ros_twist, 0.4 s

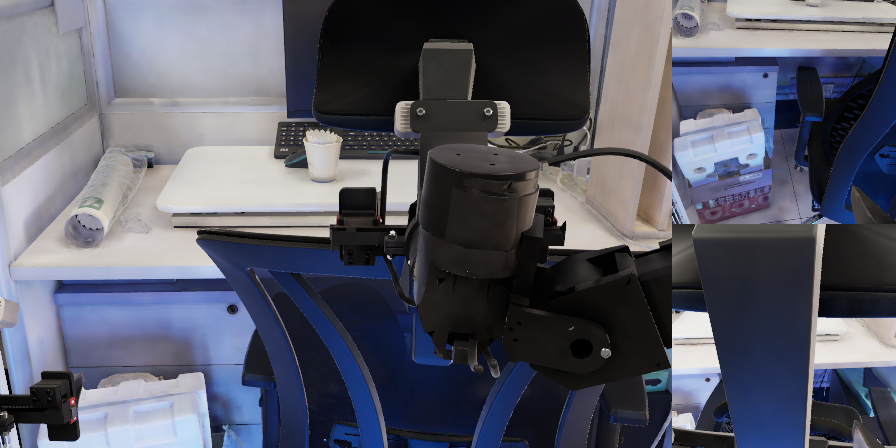R 237 -92 310, 100 -3 0, -3 -100 1, 87. L 237 277 129, 96 -16 -22, -14 -99 10, 88. Camera -321 -18 510, 93 2 -37, 2 -100 0

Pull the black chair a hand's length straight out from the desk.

right_twist: {linear: {x: -0.036, y: -0.007, z: 0.013}, angular: {x: 0.00, y: 0.01, z: 0.04}}
right_gripper: {position: 0.088}
left_twist: {linear: {x: 0.000, y: 0.000, z: 0.000}, angular: {x: 0.00, y: 0.00, z: 0.00}}
left_gripper: {position: 0.088}
